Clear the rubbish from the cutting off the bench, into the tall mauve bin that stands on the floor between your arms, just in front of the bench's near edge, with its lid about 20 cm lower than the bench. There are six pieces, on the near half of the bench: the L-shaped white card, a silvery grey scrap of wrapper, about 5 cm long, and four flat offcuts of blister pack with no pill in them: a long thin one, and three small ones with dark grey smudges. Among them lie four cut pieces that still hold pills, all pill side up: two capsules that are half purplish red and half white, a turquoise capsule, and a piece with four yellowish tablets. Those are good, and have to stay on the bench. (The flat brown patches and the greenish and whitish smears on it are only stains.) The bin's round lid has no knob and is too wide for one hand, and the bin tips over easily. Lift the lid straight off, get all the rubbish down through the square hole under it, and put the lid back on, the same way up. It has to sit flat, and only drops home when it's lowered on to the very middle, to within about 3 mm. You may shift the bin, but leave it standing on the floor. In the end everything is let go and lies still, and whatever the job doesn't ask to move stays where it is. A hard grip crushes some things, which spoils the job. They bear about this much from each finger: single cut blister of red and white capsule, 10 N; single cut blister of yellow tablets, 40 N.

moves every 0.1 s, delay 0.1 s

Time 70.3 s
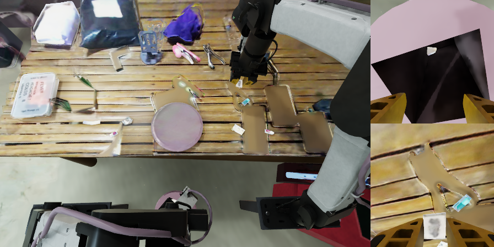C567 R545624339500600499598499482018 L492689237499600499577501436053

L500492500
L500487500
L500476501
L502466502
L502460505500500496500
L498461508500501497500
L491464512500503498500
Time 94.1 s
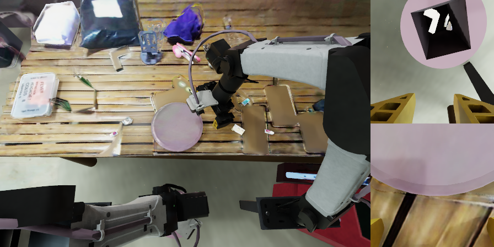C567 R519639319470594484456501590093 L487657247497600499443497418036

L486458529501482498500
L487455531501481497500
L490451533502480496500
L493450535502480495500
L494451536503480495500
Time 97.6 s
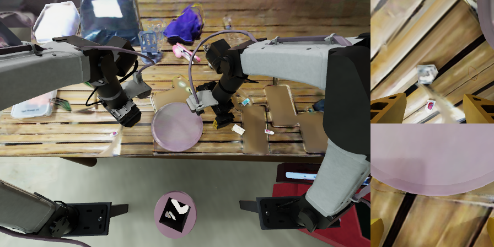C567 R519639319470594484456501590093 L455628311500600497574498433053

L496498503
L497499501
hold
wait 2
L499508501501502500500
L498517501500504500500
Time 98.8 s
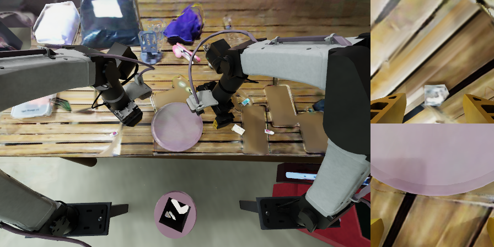C567 R519639319470594484456501590093 L454636314501600500574499433053

L494518487498503501500
L495514488497503501500
L495510489497503501500
L497507492498503501495
L497507492498503501495
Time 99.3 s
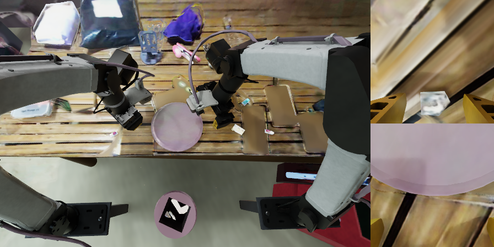C567 R519639319470594484456501590093 L453639313501600500574499432052

L497506492498503501495
L497506492498503501495
L498505493498502501495
L498504495499501501495
L498504495498501501495
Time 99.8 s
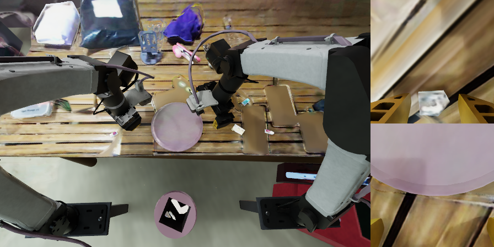C567 R519639319470594484456501590093 L453640312501600500573499431043

L498503495498501501495
L499503495498501501495
L499503496499501501495
L499503496499500501495
L499503496498500501495
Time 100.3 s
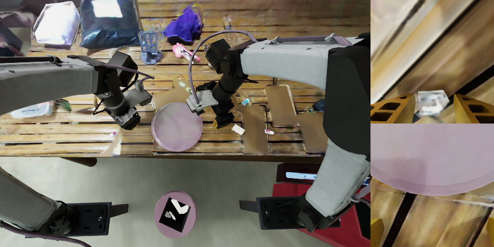C567 R519639319470594484456501590093 L453640312501600500572499431034

L499503495498500501495
L499503496499500500495
L499503497499500500495
L499503496498500501495
L499503496498500501495
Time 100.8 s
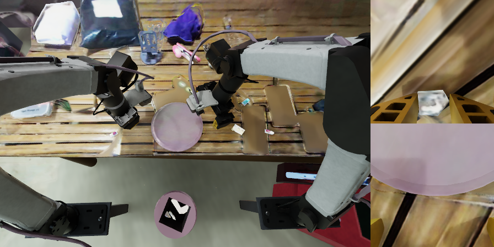C567 R519639319470594484456501590093 L453640312501600500572499431027

L499503497499500501495
L499503497499500500495
L500499499499500500508
L501495500
L501481501
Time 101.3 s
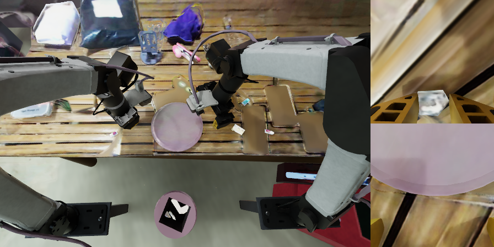C567 R519639319470594484456501590093 L453640312501600500572499431027

L501467502
L505457511503500499500
L509449521508500497500
L509452521510500496500
L508457519510500496500
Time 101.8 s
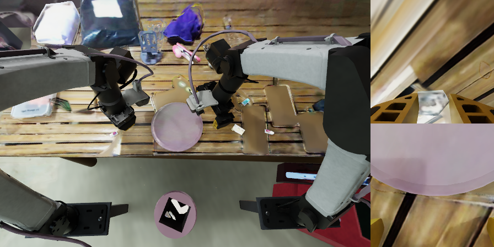C567 R519639319470594484456501590093 L452633308497599490572495431027

L507467516509500496500
L506474514508500497500
L506478514508500497500
L506478514508500497500
L506478514508500496500
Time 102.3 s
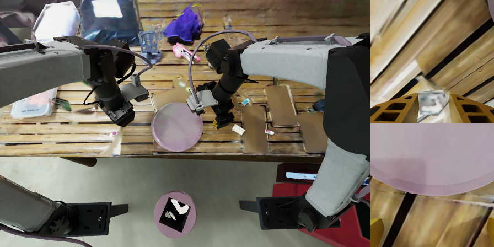C567 R519639319470594484456501590093 L452629309497600491572496431027

L506478514508500496500
L505481511507500497500
L503488507505500499500
L501496502
hold
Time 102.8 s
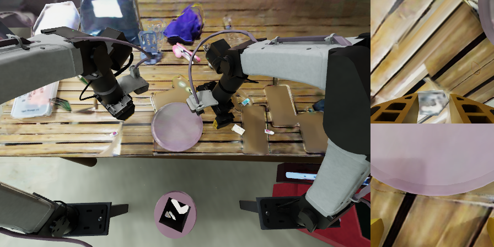C567 R519639319470594484456501590093 L453624313500600499572499431027

hold
L504500492500502500500
L507500485500504500500
L513500472499508500500
L517502461498510500500
L513504468498508501500
L513504467498507501500
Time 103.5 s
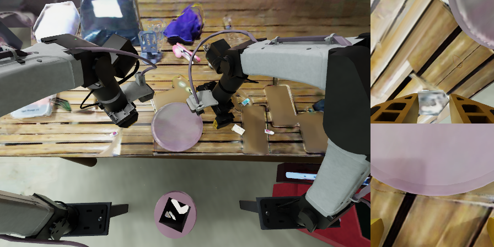C567 R519639319470594484456501590093 L458622306501600500566499424027

L514505464498508501500
L511506469498506501500
L511505469498505501500
L512505466498505501500
L515507460498507501500
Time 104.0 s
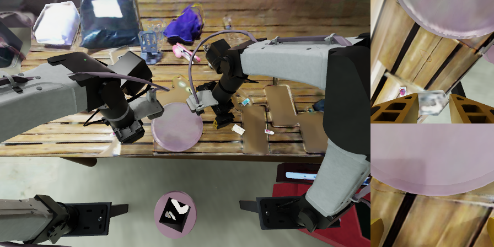C567 R519639319470594484456501590093 L464621295501600500556500417027

L515508460498508501500
L514511461498507502500
L513514463498507502500
L513518464498506501500
L512521465498506501500
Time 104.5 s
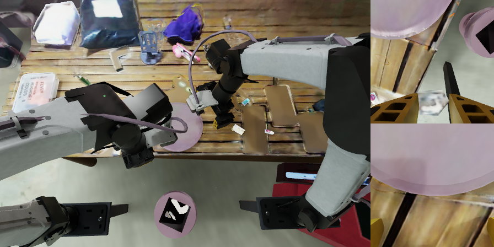C567 R519639319470594484456501590093 L472622280500600500542500409027

L511527465498505502500
L511531465498504502500
L504525475498501502500
L501530476497501504500
L502537476497502504500
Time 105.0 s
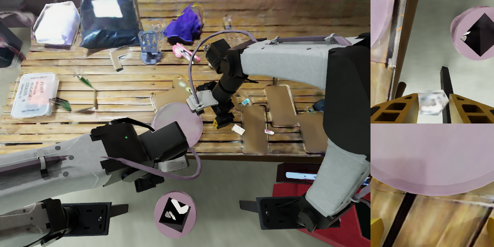C567 R519639319470594484456501590093 L479629269503600501532500405027

L501538475497503505500
L498541473497503506500
L501542473497503505500
L499540474497503506500
L496541473497503507500
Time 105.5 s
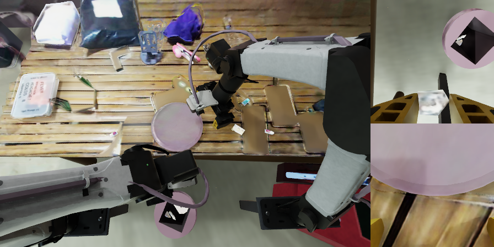C567 R519639319470594484456501590093 L485641261504600501524500403027

L498542473498503506500
L495536477498502506500
L493537476498502506500
L496539476498502505500
L497544472498504506500
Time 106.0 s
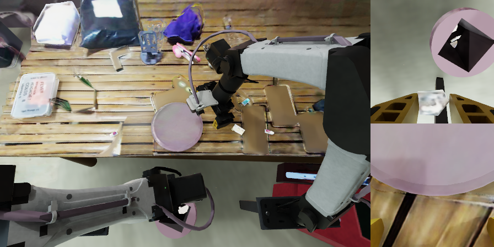C567 R519639319470594484456501590093 L490652253504600501517500401027

L493545472498504507500
L495543474499504506500
L497541475499503505500
L498540478499503505500
L501539480499504504500
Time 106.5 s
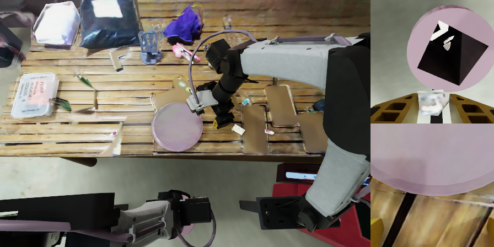C567 R519639319470594484456501590093 L493667243501600500507500400027

L500538484499503503500
L497536487499501503500
L493530490499500504500
L491527493500499504500
L492524494500499503500
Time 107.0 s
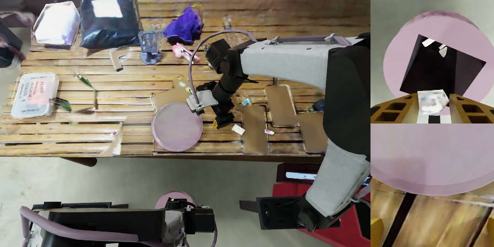C567 R519639319470594484456501590093 L496678238501600500502500400027

L491523495500499503500
L490521496499498503500
L490520496499498504500
L490519496499499504500
L489519497499499503500
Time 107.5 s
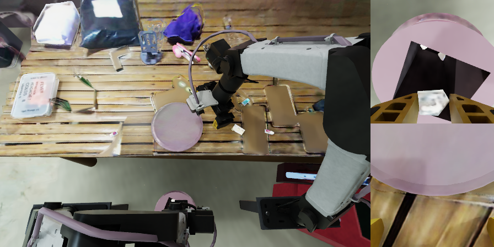C567 R519639319470594484456501590093 L496683237501600500503500400027

L489518497500499503500
L487516497500499504500
L487514497500499504500
L489511497499499503500
L489511497499499503500
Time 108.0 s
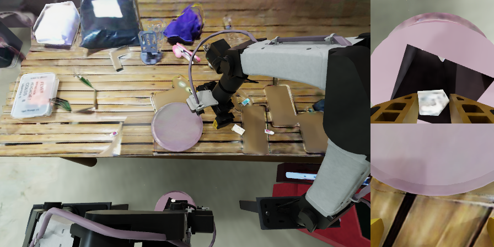C567 R519639319470594484456501590093 L496686237501600500503500400027

L489510497499499503500
L489510497500499503500
L489508498500499503500
L492505499
L495503500
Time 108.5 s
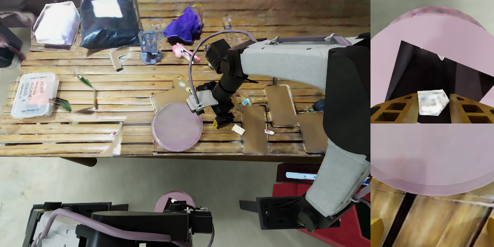C567 R519639319470594484456501590093 L495688237500600500503500400027

L495502500
L496501500
L496500500
L498500500
hold
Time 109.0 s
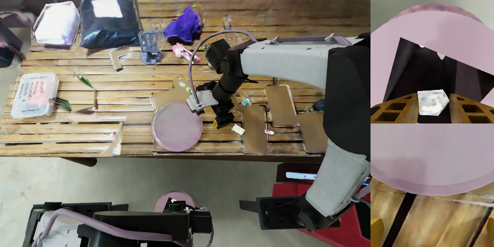C567 R519639319470594484456501590093 L494688237499600500504500400027

hold
L500500500500500500520
L500500500500500500520
L500500500500500500511
hold
hold
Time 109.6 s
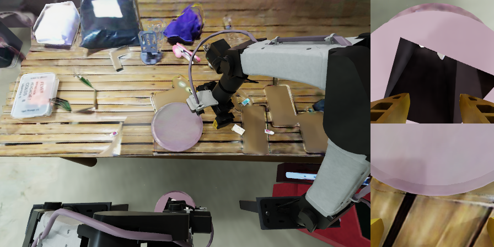C567 R519639319470594484456501590093 L494688237499600500504500400046

hold
L500499500
L500498500
L500492500
L501487500
L503476501
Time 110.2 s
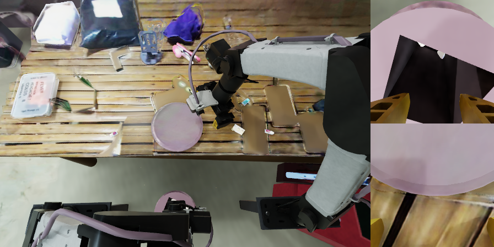C567 R519639319470594484456501590093 L493689237498600500504500400046

L506465502
L511458504500500495500
L512458507500499494500
L508460511500498494500
L504462515500497495500
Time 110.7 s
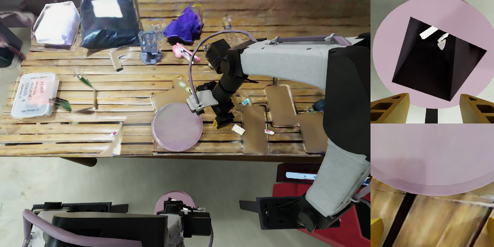C567 R519639319470594484456501590093 L491678237497600500504500400046

L501462519500497495505
L501463521500497494505
L500463522501498494505
L499463522501498494500
L499463522501498494500
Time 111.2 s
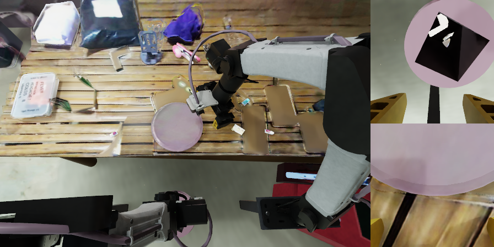C567 R519639319470594484456501590093 L489665244500600500511500401053

L498463523501498494500
L498462524501498494505
L496462524501498494505
L496461524501498494505
L495460525501498494500
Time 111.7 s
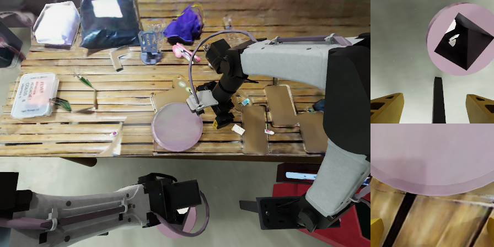C567 R519639319470594484456501590093 L486652252505600501518500402058

L495457526501498493505
L497453529502498492500
L500451531502498490505
L503451533502498489500
L501458533502498490505
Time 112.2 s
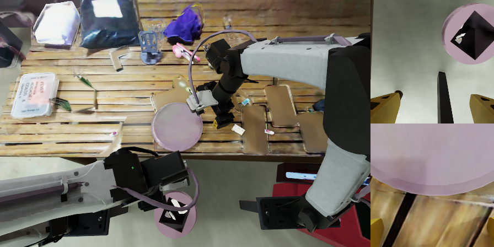C567 R519639319470594484456501590093 L480637262507600502527500404066

L500463532502499491500
L498470532503499491508
L497474533504498490506
L496480533504498491508
L495484534504498491505
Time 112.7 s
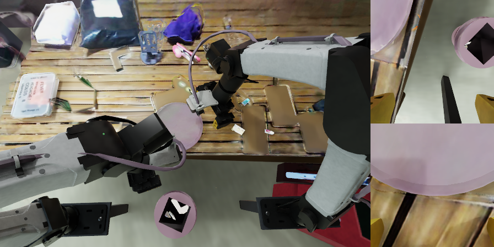C567 R519639319470594484456501590093 L476629274514599504535499406076

L495489534504498491508
L495492536505497491506
L494497535504497491509
L492502532503497493507
L493503521501500495500
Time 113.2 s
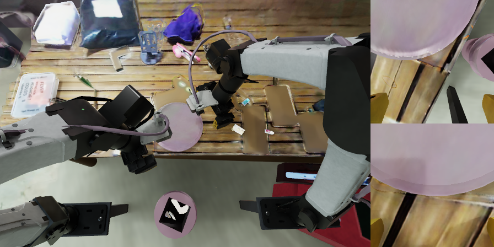C567 R519639319470594484456501590093 L472628288522597511544500410090

L495509511500502497500
L497513507500502497500
L497516505
L496514504
L497509503
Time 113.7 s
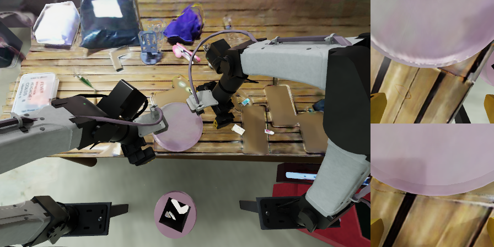C567 R519639319470594484456501590093 L470633293524596512546499411092

L498507502
L498507501
L499508501
L498508501
L498508501
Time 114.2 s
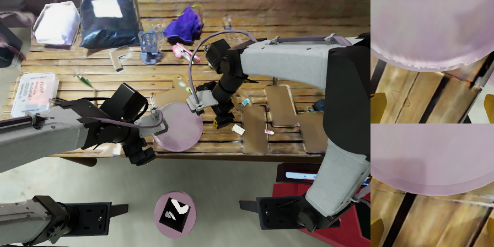C567 R519639319470594484456501590093 L470637294525596512545499411092

L498504501
L499501501
hold
hold
hold
hold
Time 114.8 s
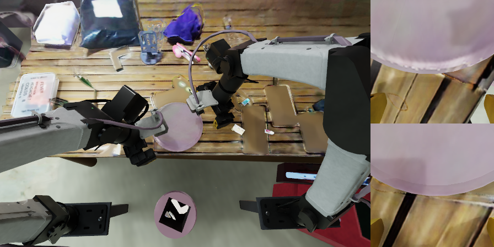C567 R519639319470594484456501590093 L470639294524596511545499411092

hold
hold
hold
hold
hold
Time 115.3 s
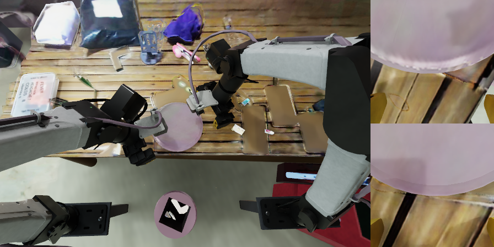C567 R519639319470594484456501590093 L470639294525596511544498410092

R497501499 L503500502
R493501497 L506501504
R491501496500500500495 L509502506500499500495
R489502495500501500495 L512500508500499500495
R490502496500501500490 L512498508501499499490
R491502496499501500490 L511498507501499500490
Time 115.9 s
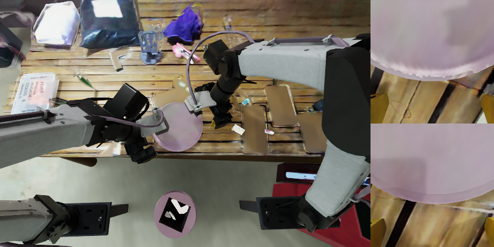C567 R517639318470594484456501590087 L471640295525596511544498410086

R491502496499501500490 L512498506500499500490
R491502496500500500490 L512498505500499500490
R491502496500500500490 L512498504500499500490
R491502497500501500490 L511498504500499500490
R493502498500501500490 L511498504500499500490
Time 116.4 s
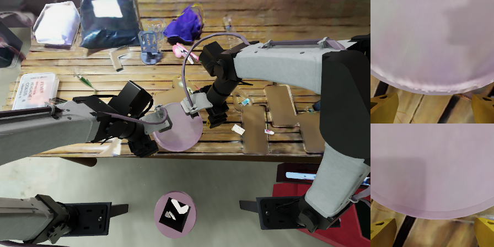C567 R515639317470594484456502590067 L473640297525596511544499410066

R494502499500501500490 L509498503500499500490
R496502500500500500490 L508498501500499500490
R496502500500500500490 L507498501500499499490
R496502500500500500490 L507498501500499499490
R495501499499500501490 L507497501500499499490
